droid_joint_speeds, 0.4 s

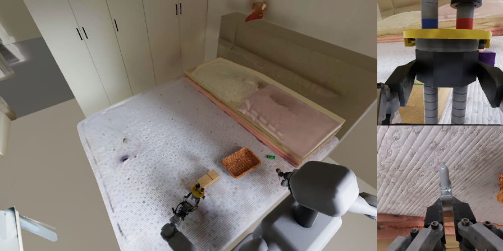R joints 63 -46 -129 118 -89 9 -44, 269 -525 104, 48 -35 -80, 72 68 13, 13. L joints 44 -63 -14 -51 -34 -35 79, 493 129 166, 30 -95 2, -94 -30 -15, 64. Camera 41 520 1495, 56 -40 -73, -58 -81 0

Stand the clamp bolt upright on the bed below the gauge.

[0.27, 0.06, 0.19, 0.16, 0.99, 0.20, -0.58, 1.00, -0.01, 0.06, 0.13, -0.03, -0.08, -0.03, -0.07, 0.50]
